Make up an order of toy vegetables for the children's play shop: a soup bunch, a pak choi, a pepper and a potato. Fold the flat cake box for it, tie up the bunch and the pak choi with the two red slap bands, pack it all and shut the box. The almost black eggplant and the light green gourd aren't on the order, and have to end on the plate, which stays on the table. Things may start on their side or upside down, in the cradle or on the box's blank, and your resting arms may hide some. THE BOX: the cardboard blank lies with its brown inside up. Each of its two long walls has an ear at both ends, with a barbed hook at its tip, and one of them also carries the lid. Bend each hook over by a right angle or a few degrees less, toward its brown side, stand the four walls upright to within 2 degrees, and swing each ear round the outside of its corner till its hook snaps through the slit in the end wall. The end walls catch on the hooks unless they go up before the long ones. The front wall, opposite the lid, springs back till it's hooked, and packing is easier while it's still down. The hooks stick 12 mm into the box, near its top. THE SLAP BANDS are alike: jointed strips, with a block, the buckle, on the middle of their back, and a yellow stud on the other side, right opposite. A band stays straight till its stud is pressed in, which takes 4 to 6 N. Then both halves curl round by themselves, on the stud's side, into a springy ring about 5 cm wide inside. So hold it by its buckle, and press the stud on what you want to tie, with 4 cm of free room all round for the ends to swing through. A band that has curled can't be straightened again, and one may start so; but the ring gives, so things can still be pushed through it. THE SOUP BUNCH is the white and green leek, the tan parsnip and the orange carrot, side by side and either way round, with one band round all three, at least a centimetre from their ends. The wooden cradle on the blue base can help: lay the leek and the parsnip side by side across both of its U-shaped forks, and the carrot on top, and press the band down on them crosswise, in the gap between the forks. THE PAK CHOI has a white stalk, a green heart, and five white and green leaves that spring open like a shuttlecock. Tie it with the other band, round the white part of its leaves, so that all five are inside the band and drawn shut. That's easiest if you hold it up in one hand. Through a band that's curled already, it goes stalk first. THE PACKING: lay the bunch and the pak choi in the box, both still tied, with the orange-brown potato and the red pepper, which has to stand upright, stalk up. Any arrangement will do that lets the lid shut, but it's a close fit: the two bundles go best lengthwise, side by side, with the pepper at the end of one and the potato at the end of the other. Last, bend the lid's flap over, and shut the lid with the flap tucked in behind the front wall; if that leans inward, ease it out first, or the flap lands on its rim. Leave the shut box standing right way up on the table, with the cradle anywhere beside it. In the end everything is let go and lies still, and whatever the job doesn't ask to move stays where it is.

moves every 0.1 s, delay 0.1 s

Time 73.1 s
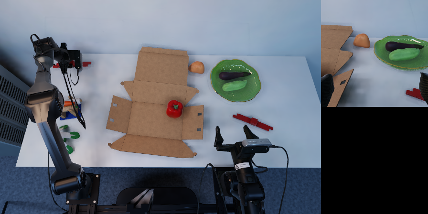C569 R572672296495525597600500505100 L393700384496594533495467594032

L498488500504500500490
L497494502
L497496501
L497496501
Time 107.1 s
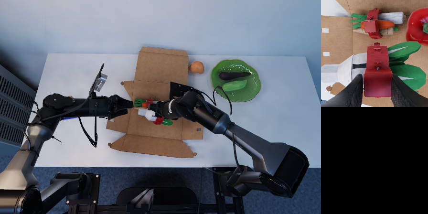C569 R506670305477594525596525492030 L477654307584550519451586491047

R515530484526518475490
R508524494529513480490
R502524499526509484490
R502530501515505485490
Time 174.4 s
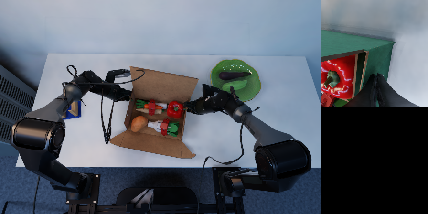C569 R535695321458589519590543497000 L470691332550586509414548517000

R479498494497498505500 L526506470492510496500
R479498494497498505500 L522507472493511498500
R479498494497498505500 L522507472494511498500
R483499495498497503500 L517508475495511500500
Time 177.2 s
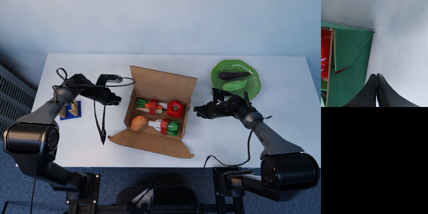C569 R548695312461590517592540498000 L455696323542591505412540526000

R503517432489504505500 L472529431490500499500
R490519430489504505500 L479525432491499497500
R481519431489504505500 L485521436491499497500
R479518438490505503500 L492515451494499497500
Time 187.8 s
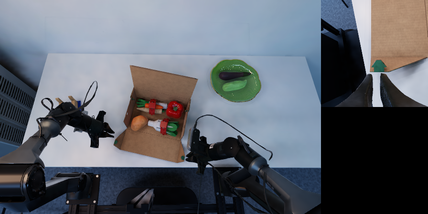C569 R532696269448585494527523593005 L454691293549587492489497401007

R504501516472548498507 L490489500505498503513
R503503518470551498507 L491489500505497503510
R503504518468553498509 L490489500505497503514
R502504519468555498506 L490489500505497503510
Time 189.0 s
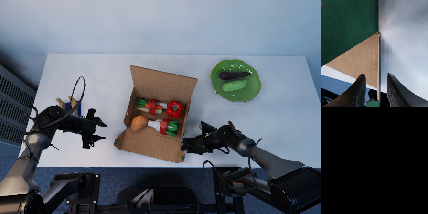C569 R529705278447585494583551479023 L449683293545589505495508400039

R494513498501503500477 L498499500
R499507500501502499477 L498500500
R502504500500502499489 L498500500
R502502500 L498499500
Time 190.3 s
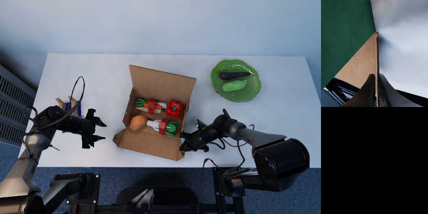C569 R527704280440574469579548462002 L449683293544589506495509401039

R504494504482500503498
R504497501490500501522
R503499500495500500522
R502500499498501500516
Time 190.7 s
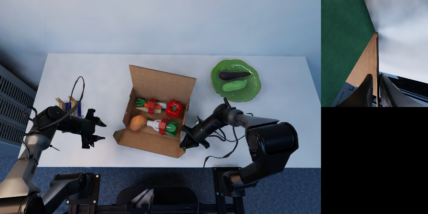C569 R528703281439567458578544456022 L449683293544590506495509401039

R502499500
R501499500
hold
hold
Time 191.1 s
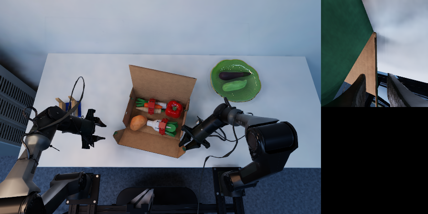C569 R528703281439567458578544455023 L449683293544590506495509400039

R503497501
R506494503500502500500
R512488507503504499500
R517482511506506499500
R517480512506506499500
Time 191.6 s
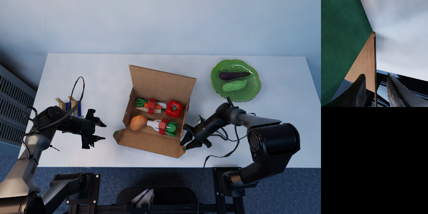C569 R531700283438568462577545454023 L449683293544590506495509400039

R515482510505505499500
R509488506503503499500
R505493503
R502497501
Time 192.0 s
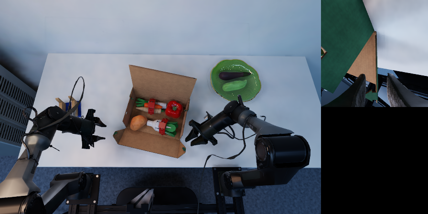C569 R534696285437570466575546453023 L449683293544590506495509400039

R502498501
R502498501
R501498501
R501497501
R501497501
R501498501
R501498501
R501498501
R501498501
R501498501
R501498501
hold
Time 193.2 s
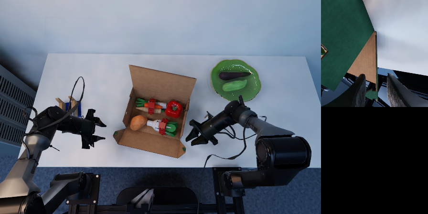C569 R534696285437570467575546453023 L449683293544590506495509400039

hold
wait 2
R499499497504498498500 L500500499503508502500
R498499495507495495500 L501501498505515504500
R497499491512491491507 L502502496510528509500
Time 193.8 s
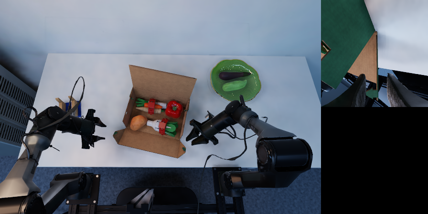C569 R535695285438572469576547455023 L448683292543590505491510401039

R496501488515489487507 L504503496515538512500
R496501487519487484508 L505503496518546514506
R496501487521486482505 L505503497520550516506
R496500487522486482508 L505503496520552516506
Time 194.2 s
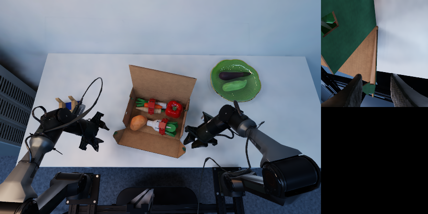C569 R533694281455586476589540477034 L450685290532595503446521418044

R496500488523486482506 L504504496520553516500
R496500489523486483507 L504505495520553516505
R496499490523486483505 L505505495520553517500
R495498491524486483508 L505504496521552517505
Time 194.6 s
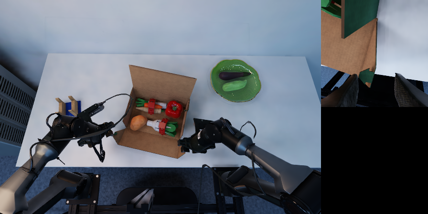C569 R532693275477597491597523503043 L452687287518598509408520467050

R493497491524486484506 L505503497521552516500
R491495492525485485507 L506503497521552516500
R491493492524485485505 L507503497520553516500
R493494491523485484507 L507503497520552516505
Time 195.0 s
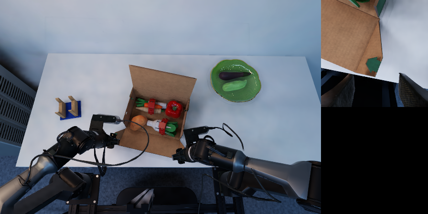C569 R530692271494599515597502524052 L453688285509597523404503527053

R494496490522486483505 L507502497520551516505
R494509493518489486505 L508513498516541512500
R495520496514491489500 L508523500513532509500
R495535500508495494500 L508535501508518505500
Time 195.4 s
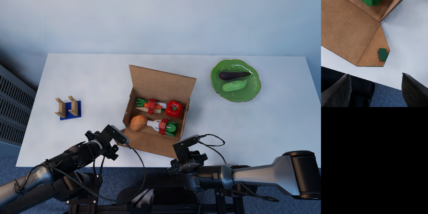C569 R528693269507593536591480535058 L454692283510593536429481567057

R496546502504497497500 L509543502504509502500
R498541507 L510536509501503500500
R499531513 L511525514
R502507517500497503500 L511502519499502496500
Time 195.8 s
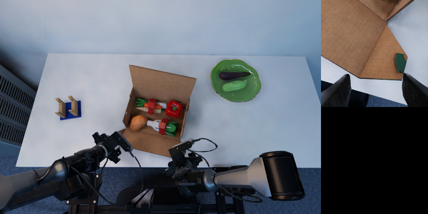C569 R528704271508592539590477536059 L455704285509592538435477572057

R504489519500497504500 L509484521498502494500
R506477521500495507500 L509472523497504492500
R507473522499494509500 L510467523495505490500
R507474524498494510500 L511468525493506490500
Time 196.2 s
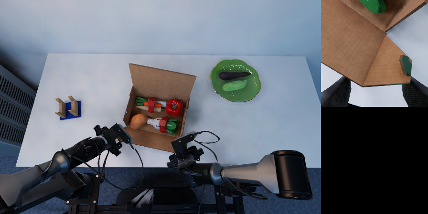C569 R529698278499592539591484538059 L456699293516592535434483573057

R506477525496493510500 L512471525492507490500
R505485527495493511500 L513480528491507491500
R504491530495492512500 L514488530490507491500
R502496527496493509500 L512494528492505493500
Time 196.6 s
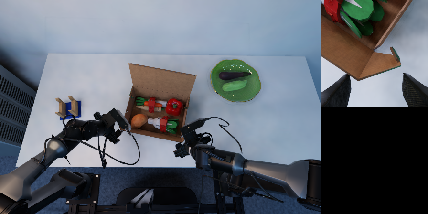C569 R532692288488593534591496542059 L459692302527593525438497579057

R501499523498494506500 L511497525495504495500
R500501519499496504500 L509499522498502497500
R498500519500497503500 L508499522
R495500514501498502500 L507498516
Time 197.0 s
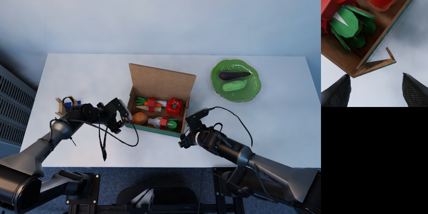C569 R535692294483593531589501545059 L461691308531593520441502581057

R494500508 L505498510
R494501504 L504498506
R494501504 L504498505
R494501504 L504498505
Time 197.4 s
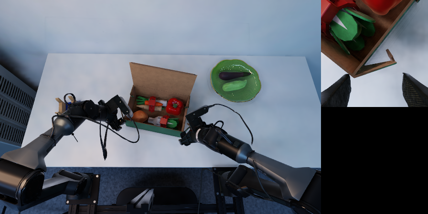C569 R534692295483593531589501546059 L462691310531593520441502581057

R494501504 L504498505
R494500503 L503498504
R494500503 L504498504
R495500503 L503499504
R495500502 L503499503
R495500502 L503499503
R496500502 L503499503
R496500502 L502499503
R496500502 L502499503
R496500502 L502498503
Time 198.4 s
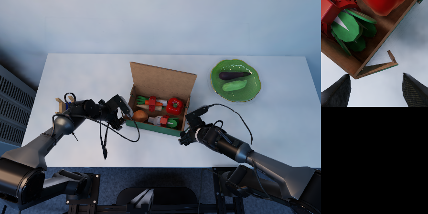C569 R534692296482593531589501546059 L462691310531593520441503581057

R496500502 L502498503
R497500502 L502498502
R498500501 L502499502
L502499502
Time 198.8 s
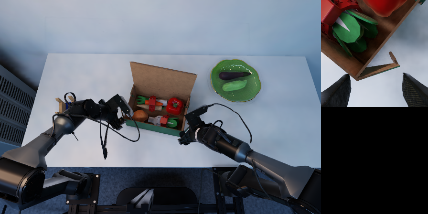C569 R533692296482593531589502546059 L462691311531593520441503581057

L501499502
L501499502
L501499502
L502499502
L502499502
L501499502
hold
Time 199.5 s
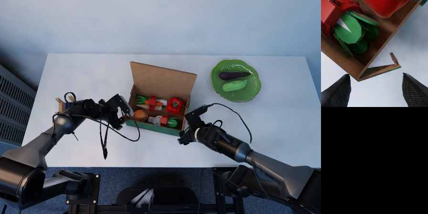C569 R533692296481593532589502546059 L462691311532593520441503580057

hold
R497502504499501500500 L506501502500497500500
R494505508499503500500 L511503503500495500500
R491504509500502500500 L514503503500496500500
R489502508 L515502503
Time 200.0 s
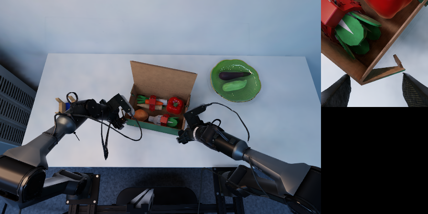C569 R531693298482593531589503545059 L465692311531593520438504578057

R490500507501498500500 L514501502501501500500
R489500506501496500500 L513500501
R487499505501495500500 L513500500501503500500
R484498505501496501500 L513500499501503500500
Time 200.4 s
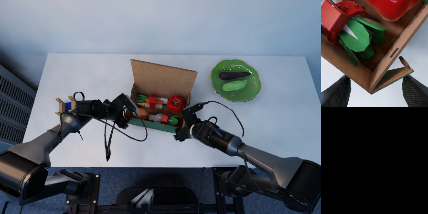C569 R529694300482594531590502544059 L468692312531593521438504578057

R481498506501497501500 L515500498
R478497506501497501500 L516500497
R476497506 L517500497
R473497506502497502500 L520500496
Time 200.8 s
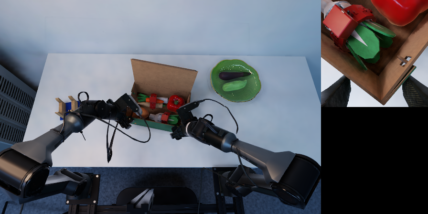C569 R526694301484594529590502544060 L471692312531593521438503579057

R473496506503497503500 L519499496
R470495507504496504500 L520499495
R470495507504495506500 L519499494500503499500
R471494506504495507500 L519499494500503498500
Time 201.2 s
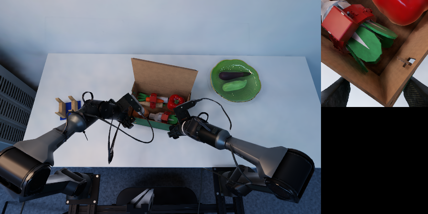C569 R526695302490595528591497542061 L471693312529593522437501577058

R471494506505494508500 L518499494500504498500
R471494506505494509500 L518499494500504498500
R476493503505494509500 L514499493500504498500
R481494499505494509500 L510499493499504498500
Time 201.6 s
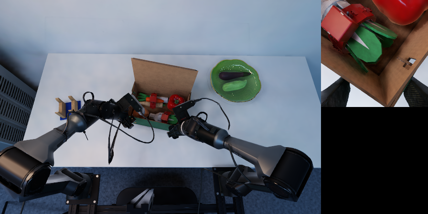C569 R526695302491596528591497542061 L472693312529593522437501577058

R489494494505494509500 L502499492499504498500
R496494488504494508500 L495500490499504498500
R504494484503495507500 L489499489500504499500
R512494481502496505500 L483499489
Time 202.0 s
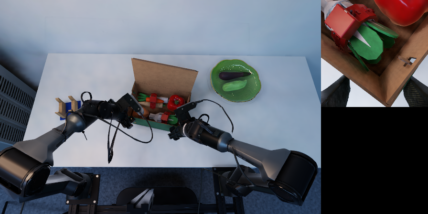C569 R526694300484594531590501545060 L470692312531593522438502579058

R515492481501497502500 L480493488
R515492483 L481488488
R514492485 L484486489
R513494485 L487488489
